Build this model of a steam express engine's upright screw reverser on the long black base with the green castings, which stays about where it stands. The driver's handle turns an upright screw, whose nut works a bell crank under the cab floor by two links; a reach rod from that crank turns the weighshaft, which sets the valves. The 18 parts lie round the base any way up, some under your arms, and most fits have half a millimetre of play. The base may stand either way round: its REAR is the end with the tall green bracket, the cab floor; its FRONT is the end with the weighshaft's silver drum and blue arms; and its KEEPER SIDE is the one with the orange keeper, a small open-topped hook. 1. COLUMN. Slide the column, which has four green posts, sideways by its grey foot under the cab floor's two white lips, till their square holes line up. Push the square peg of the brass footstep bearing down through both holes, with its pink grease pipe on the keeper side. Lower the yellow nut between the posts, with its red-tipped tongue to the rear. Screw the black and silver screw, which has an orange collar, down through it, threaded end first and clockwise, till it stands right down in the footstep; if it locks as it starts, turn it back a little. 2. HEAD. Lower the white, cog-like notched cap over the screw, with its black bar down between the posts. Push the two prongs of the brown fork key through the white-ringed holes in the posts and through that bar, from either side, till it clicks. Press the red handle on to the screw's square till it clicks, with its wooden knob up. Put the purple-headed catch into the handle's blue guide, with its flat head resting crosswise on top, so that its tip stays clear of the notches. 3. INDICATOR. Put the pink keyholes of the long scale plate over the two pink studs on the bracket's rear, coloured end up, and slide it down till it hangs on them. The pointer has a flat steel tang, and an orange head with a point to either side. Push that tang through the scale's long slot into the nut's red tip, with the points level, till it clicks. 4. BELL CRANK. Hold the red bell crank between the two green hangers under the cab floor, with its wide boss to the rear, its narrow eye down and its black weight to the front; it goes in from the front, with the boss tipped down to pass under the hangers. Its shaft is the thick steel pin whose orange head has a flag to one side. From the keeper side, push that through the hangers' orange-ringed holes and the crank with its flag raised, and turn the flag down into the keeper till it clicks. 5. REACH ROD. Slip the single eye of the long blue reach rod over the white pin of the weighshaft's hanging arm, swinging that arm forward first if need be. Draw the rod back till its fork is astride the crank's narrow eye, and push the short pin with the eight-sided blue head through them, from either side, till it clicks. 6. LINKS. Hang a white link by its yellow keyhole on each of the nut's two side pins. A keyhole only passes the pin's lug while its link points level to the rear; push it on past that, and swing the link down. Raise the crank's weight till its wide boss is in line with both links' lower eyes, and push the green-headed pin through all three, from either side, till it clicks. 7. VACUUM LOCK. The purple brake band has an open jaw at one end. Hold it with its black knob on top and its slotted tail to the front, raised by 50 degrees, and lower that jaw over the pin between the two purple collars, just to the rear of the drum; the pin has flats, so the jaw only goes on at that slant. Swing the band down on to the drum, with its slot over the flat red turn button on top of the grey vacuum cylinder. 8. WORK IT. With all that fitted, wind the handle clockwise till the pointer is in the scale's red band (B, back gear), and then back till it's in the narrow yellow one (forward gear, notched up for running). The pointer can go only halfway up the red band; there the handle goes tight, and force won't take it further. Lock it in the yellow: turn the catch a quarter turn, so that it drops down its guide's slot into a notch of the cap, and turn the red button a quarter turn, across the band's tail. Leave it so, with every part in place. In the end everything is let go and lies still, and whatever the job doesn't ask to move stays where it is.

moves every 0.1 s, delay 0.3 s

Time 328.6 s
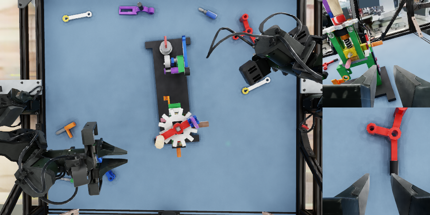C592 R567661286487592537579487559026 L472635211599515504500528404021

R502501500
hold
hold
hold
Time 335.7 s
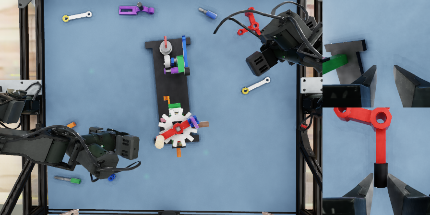C592 R573663292493593536579483559016 L470665219553585497416553513021

L482501505502517514500
L483500504501514513500
L485499504500513510500
L488498502499510508500
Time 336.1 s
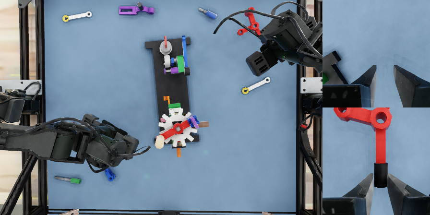C592 R573663292493593536579483559016 L462667222530595493414530541021

L491498501499507506500
L495498501499504503500
L498500500
hold
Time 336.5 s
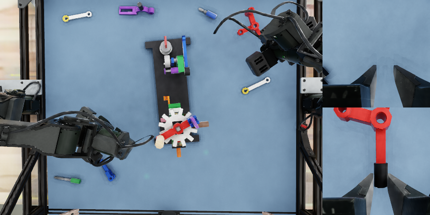C592 R573663292493593536579483559016 L457666223515598489418519554021

hold
hold
hold
L497501501500501502500
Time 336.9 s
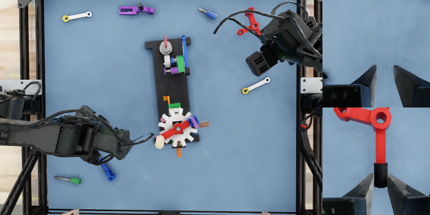C592 R573663292493593536579483559016 L456666223514598488419518556021

L490505504501505506500
L479510508501510513500
L469512510499514519500
L462510511497516522500
L458506511494517524500
L457501509490517525500
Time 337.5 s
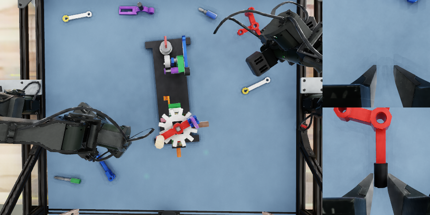C592 R573663292493593536579483559016 L452668225505599488422511561021

L459495506487515524500
L464491504486513521500
L471489502487510518500
L480490500489507513500
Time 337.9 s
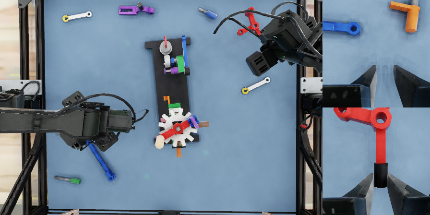C592 R573663292493593536579483559016 L434670229465592481439493579021

L489493499492503508500
L496497500497501503500
hold
hold
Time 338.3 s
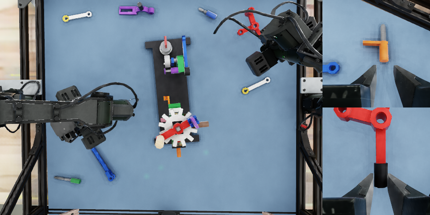C592 R573663292493593536579483559016 L423666229443577472451495587021

hold
hold
L498503499500500500508
L496506498500500500508
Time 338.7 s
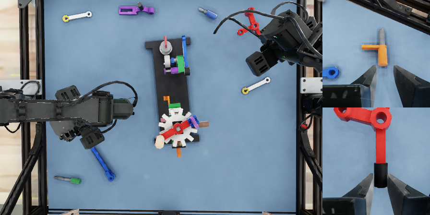C592 R573663292493593536579483559016 L422666229441576471452496588021

L495508498499500500505
L495508498
L496505498
L497504499
L496504499
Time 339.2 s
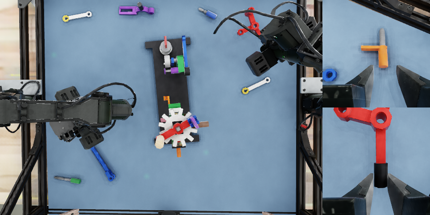C592 R573663292493593536579483559016 L421668229441576471452496588028

L496505498
L497505498
L498503499
L498503499
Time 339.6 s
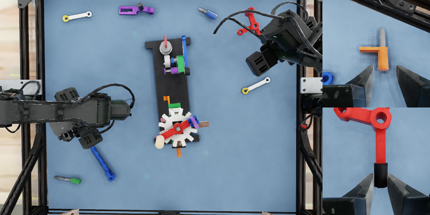C592 R573663292493593536579483559016 L419670228441576471452497588028

L497503499
L496504499
L497504499
L497503499
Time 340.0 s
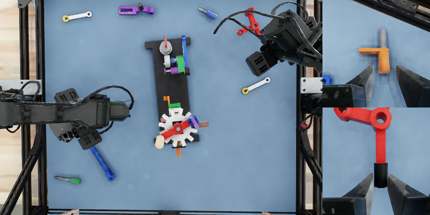C592 R573663292493593536579483559016 L419671228442576471452497588028

L497503499
L497504498
L497504498
L497504499
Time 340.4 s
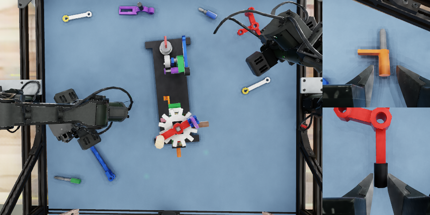C592 R573663292493593536579483559016 L417673227442576471452497588028

L497503499
L498502500
hold
hold
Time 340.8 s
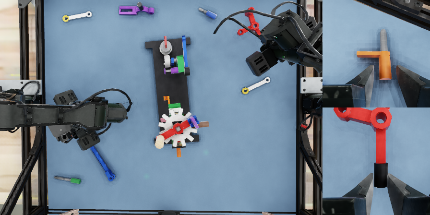C592 R573663292493593536579483559016 L417674227442576471452497588028

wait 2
L500500500500500500472
L500500500500500500472
L499500500500500500484
L499500500500500500487
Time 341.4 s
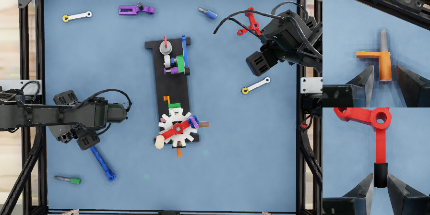C592 R573663292493593536579483559016 L416674226442576471452497588023

L500500500500500500487
L501500500500500500487
L500489500
L500478500
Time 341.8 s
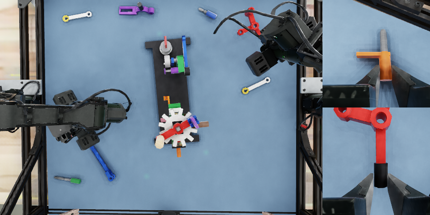C592 R573663292493593536579483559016 L416674226441576471452497588014

L500472500
L500472500
L500483500
L500494500
hold
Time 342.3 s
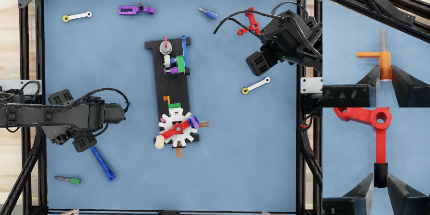C592 R573663292493593536579483559016 L416666226441576471452497588014

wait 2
L502500500501499500490
L506501502504498498490
L513503503509495495490
L519504505513492493490
L525503506516489491490
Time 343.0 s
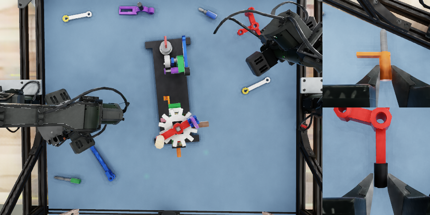C592 R573663292493593536579483559016 L416663227442576471451496587014

L530501507518486488490
L535499507518484486490
L538496508518481484490
L539493507516479483490
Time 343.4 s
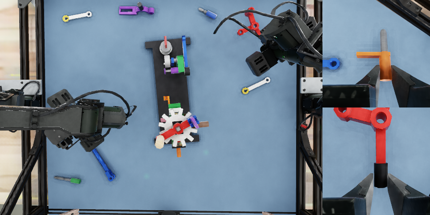C592 R573663292493593536579483559016 L424665229453586480440486579014

L539490505515477482490
L538487504512477482490
L536485503510479483490
L532484502507481484490
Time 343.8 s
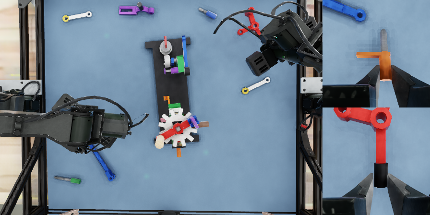C592 R573663292493593536579483559016 L437663232473596492421483559014

L526486501505483486490
L519489501503487490490
L511493500501492494490
L504497500500497497490
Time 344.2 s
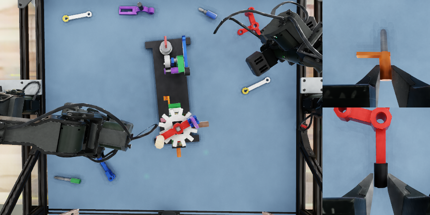C592 R573663292493593536579483559016 L452657233499600504404498529014

hold
hold
hold
hold
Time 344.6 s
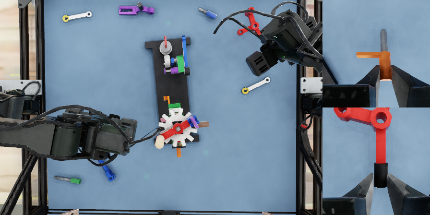C592 R573663292493593536579483559016 L456655234507600506402505519014

L501500500
L504502501502497498490
L509504503503493495490
L512507505505489493490
L514508506505486491490
L517508506506483488490
L520508506506480486490
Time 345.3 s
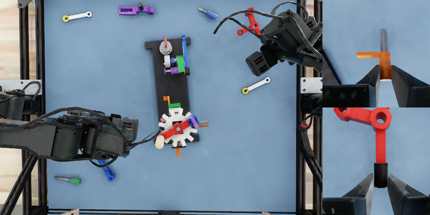C592 R573663292493593536579483559016 L458656234511599509401509514014

L521508506505478484490
L521507507505476481490
L520506507504476479490
L520503505502475477490
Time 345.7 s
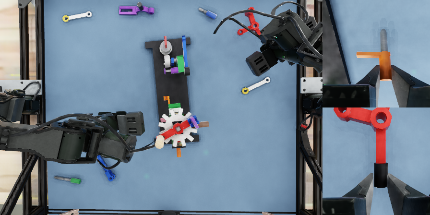C592 R573663292493593536579483559016 L466659237524595522404526491014

L518501505499475476490
L516499504498476475490
L514498504497477475490
L512496504496478474490
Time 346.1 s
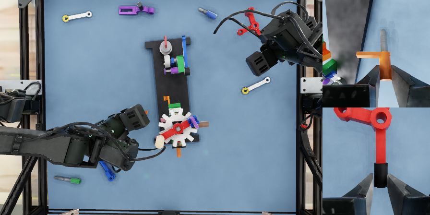C592 R573663292493593536579483559016 L474661239541583537424553463014

L510495503495480475490
L506495502495482477490
L504495501495485479490
L503496502495487481490
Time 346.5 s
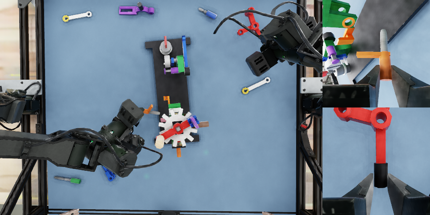C592 R573663292493593536579483559016 L479660241554568549462572442014

L502496502496490484490
L501497501497493489490
L500498500498496493490
L500499500499498497490
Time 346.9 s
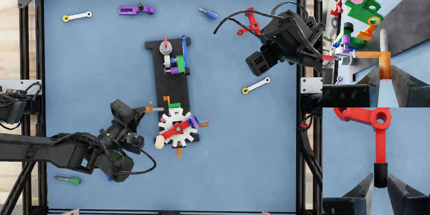C592 R573663292493593536579483559016 L481658242561554558496575433014

hold
hold
hold
hold
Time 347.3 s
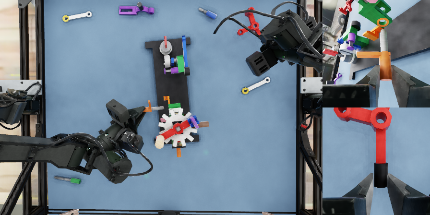C592 R573663292493593536579483559016 L481657242563550560506573432014

hold
R499500499
R497500499500496500490
R494501499500492501490
R491501499501489502490
R488502498502486502490
R487502497502483502490
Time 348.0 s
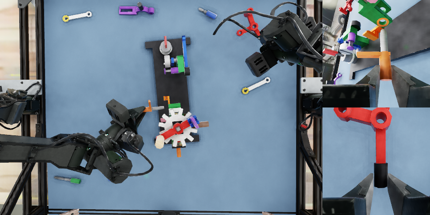C592 R573663292493593536578483560016 L481657242562550560507573432014

R484502496503479502490
R482501495504477503490
R481501495505475503490
R480500494506473504490
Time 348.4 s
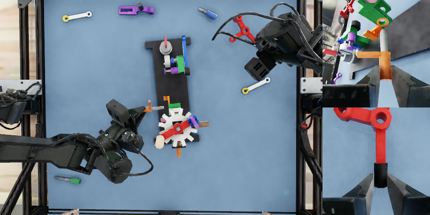C592 R568664291482592535563484576016 L481657242562550560507573432014

R479498493508472504490
R479497492510471504490
R478496491512470505490
R479494491513470505490
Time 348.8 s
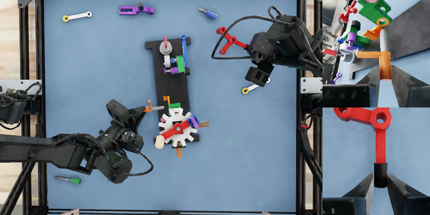C592 R561665288465588532534481592016 L481657242562550560507573432014

R479493489514470505490
R481492488516470506490
R482491488518471506490
R483490488518472506490
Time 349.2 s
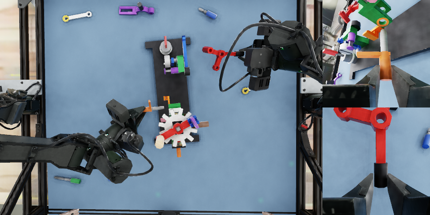C592 R553663285447580527496467594016 L481657242562550560507573432014

R485490487518474506490
R486489487519475507490
R488490487519477506490
R490490488518480506490
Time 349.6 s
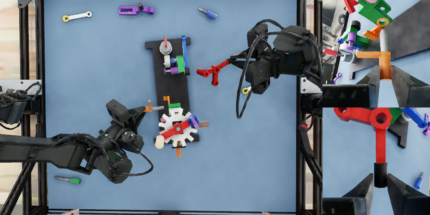C592 R546660280431569519466445576016 L481657242562550560507573432014

R493491488516482506490
R494492489514484505490
R495492491513487505490
R496493492511490504490
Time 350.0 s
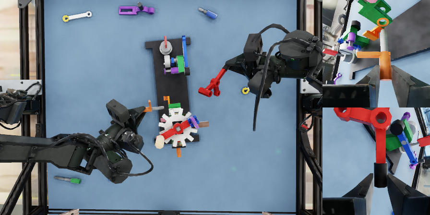C592 R541656275420558511452426547016 L481657242562550560507573432014

R497495494507493503490
R498497496504495502490
R499498498
hold
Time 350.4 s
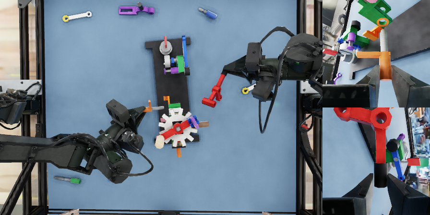C592 R540653272414551506452416526016 L481657242562550560507573432014

hold
hold
hold
hold
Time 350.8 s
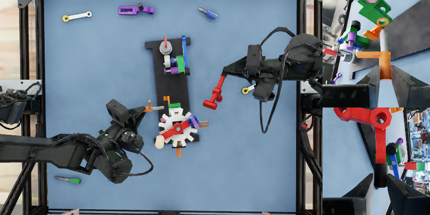C592 R539653271414550505452415522016 L481657242562550560507573432014

R498499501501499500490
R494497500505496501490
R487493500510492503490
R482491500515488504490
R477489500518485505490
R474489500522483507490
R472489500524482508490
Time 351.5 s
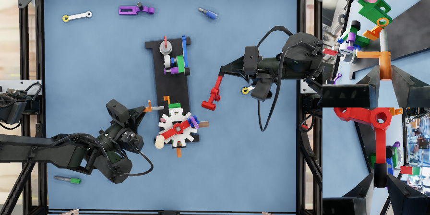C592 R536651271412547502453412511016 L481657242562550560507573432014

R471490499526482509490
R473493498527482509490
R474495497526483510490
R476496497525485510490
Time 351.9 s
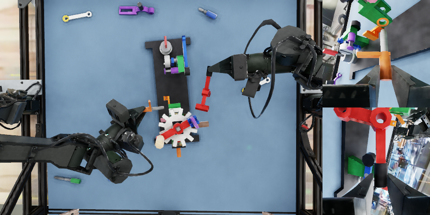C592 R525647271408538493464410474016 L481657242562550560507573432014

R480499497522487509490
R484500497518489508490
R489500498514492506490
R493500499509495504490
